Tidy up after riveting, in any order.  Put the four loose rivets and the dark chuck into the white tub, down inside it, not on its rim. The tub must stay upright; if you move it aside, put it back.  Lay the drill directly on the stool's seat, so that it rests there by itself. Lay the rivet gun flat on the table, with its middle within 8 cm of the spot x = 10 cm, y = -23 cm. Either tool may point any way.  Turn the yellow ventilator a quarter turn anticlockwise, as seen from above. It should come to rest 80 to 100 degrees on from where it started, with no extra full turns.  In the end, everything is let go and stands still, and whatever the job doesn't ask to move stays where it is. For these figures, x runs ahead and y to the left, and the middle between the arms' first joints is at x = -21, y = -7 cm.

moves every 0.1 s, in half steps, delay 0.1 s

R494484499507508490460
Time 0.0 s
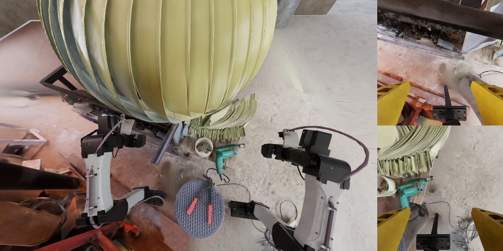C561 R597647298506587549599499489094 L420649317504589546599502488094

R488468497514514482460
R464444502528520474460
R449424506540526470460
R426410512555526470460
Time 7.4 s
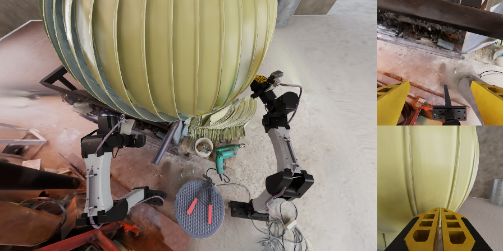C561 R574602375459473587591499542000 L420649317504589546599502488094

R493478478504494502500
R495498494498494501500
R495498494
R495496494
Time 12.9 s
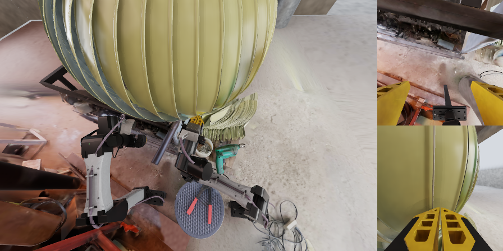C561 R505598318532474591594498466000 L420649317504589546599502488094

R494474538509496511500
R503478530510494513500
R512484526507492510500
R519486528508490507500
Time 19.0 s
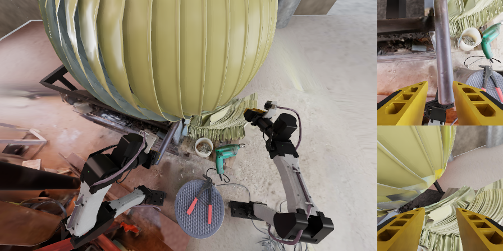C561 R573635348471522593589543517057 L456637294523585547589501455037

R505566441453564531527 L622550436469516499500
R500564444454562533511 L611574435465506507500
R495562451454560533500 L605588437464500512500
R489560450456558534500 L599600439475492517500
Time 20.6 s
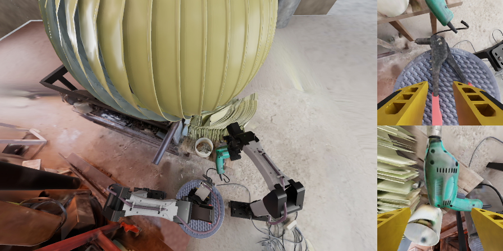C561 R554692315496599515520516403093 L509697252533587536579495439037

R497560487492504499500 L492520506506500505500
R506540488493504498500 L498508504
R509518495496504498500 L498508504
R507506500 L497508502
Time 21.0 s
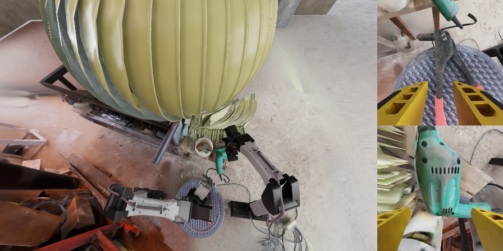C561 R553700314495599513517513402093 L508700252531588537580497440037

R503504500 L497508502
R504504502 L497506502
R504504502 L497506502
R504504502 L497506502
R504502502 L497506502
R504502502 L498506504
R504502502 L498506504
L500506503
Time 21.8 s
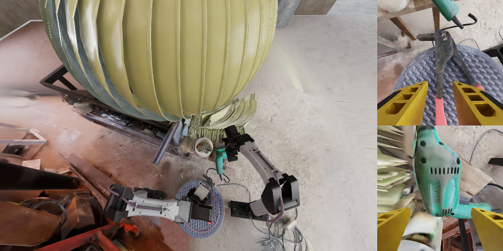C561 R553701314495599512517513402093 L508700253531588537580498439037

L498506501
L498506501
L498506501
L498506501
L498506501
L498506501
L500504503
hold
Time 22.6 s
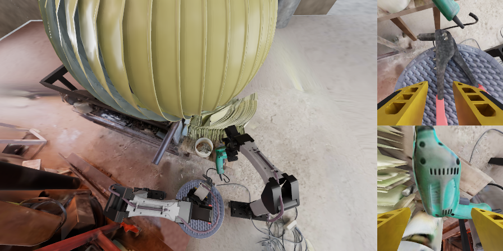C561 R554701314496599512517513402093 L507701253530587538579499439037

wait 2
R502508503 L505510509500498500500
R501516504499498498500 L509518515502494499500
R501526504495496496500 L509528518500494500500
R503532500492496496500 L507530520501492502500
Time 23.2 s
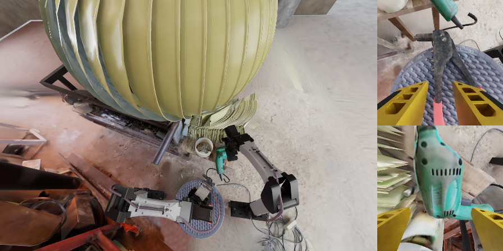C561 R554702315496599512516512402093 L509703253531587539580498440037

R502532503492496496500 L505528519501494502500
R502530503495496496500 L504528515
R501530504495496496500 L500526513
R499530506495496496500 L497524512
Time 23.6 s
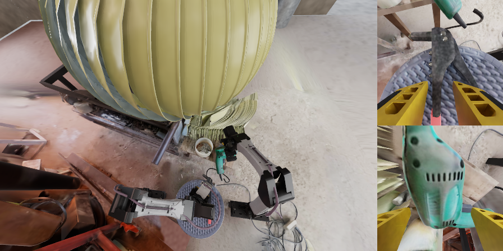C561 R554708315497600507517507402093 L510708254531587539581498441037

R501532504495494496500 L493522510500496503500
R502530509498494497500 L493522510501496504500
R500526507498496497500 L495514509
R503524500495496496500 L497508510
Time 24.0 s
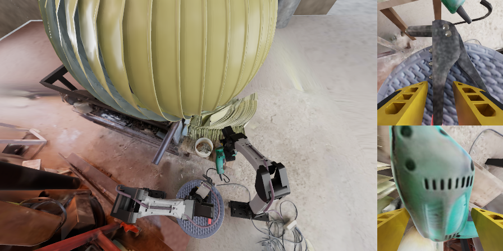C561 R553713316498600504517504402093 L510711254529587540581500441037

R503516500496498498500 L500498503499498498500
R501508502499500498500 L502496499499500498500
L500496497
L502496499
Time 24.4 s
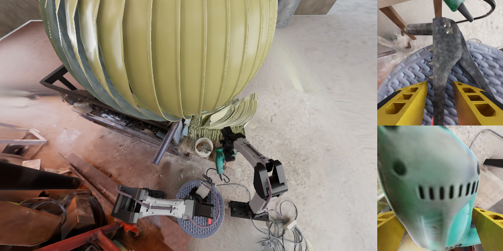C561 R554716316499600501517502402093 L509712255529587540581500441037

L501496502
L501496502
L501496502
L501496502
L501496502
L502496499
L502496499
L502496499
L502496499
L502496499
L502496499
R500498500500500500460 L502496499499500498463
R500498500500500500460 L502496499499500498463
R500498497500500500460 L502496499499500498485
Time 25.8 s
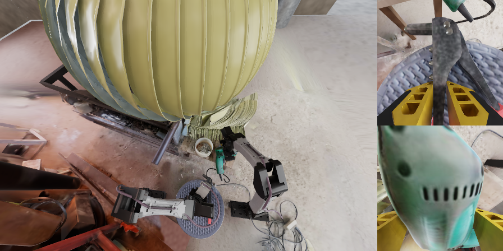C561 R554716316499600502517502402087 L509712254529587540581500441016

R500498497500500500460 L502496499499500498485
R500498497500500500460 L502496499499500498485
R505466494500498497490 L502466499
R511432491501494494490 L502436499
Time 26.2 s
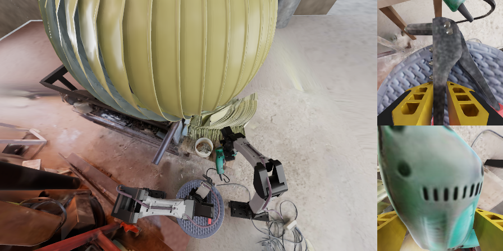C561 R554716316499600502517502402087 L509712255529587540581501441016

R513402480501488492490 L505408494498502494490
R511374484507482490490 L519388488496504485490
R501360492517470489490 L528382464496512475490
R499354486519462488490 L522390443496520472490
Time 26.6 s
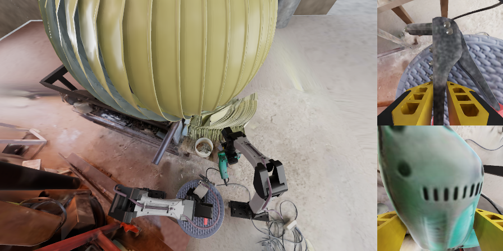C561 R557711309506599489521488403087 L504706254521590539580507441016

R485366464514454489490 L505412415499532478490
R477384450511452491490 L493426402498536481490
R465408438507452492490 L490428395497538482490
R460422428504454495490 L487426394497538482490
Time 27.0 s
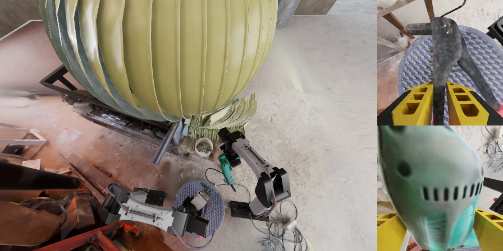C561 R554700300516598487541482411087 L501697240531589533568503427016

R452430421505456494490 L482428395495536484490
R450436415505460494490 L486428393494536482490
R449442413508460494490 L489430390492536483490
R449446413511460494490 L488434389493538485490
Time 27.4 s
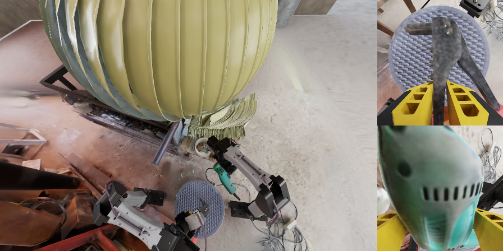C561 R544695288523597488562476425087 L495693223537589525549504413016

R448450416515460496490 L485436388492538486490
R448452416517460499490 L482436385493540488490
R446454420519458505490 L481438383493540490490
R446456423520458510490 L479442380491542492490
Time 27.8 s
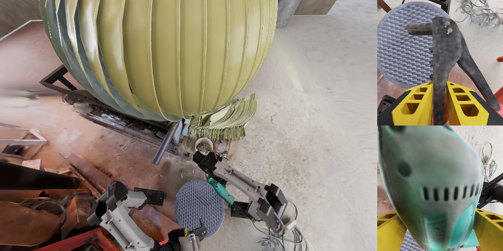C561 R531694274527596496579475443087 L488687206543589514527502404016

R446460426517456515490 L478446383492540493490
R447462427512452519490 L475446385492540493490
R452464431509452521490 L485450405492532493490
R456464433503452523490 L492454423491524492490
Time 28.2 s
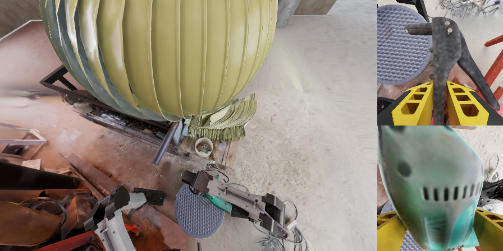C561 R519694261523597505592481465087 L482683188545589503505501400016

R458466436498452524490 L502460453494514492490
R460468438493450523490 L508464471494506492490
R461476439490450523490 L513476485495502491490
R461482442487450523490 L515484491497500490490
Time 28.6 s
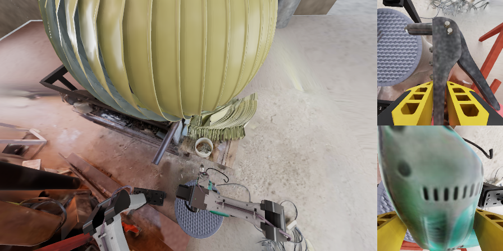C561 R510695250514599507599487490087 L481682183545590499497501400016

R461486442486450521490 L515484491497500490490
R461488442487448520490 L514484492497500490490
R463494442489450519490 L512484493500500490490
R465502444489452516490 L512484493500500490490
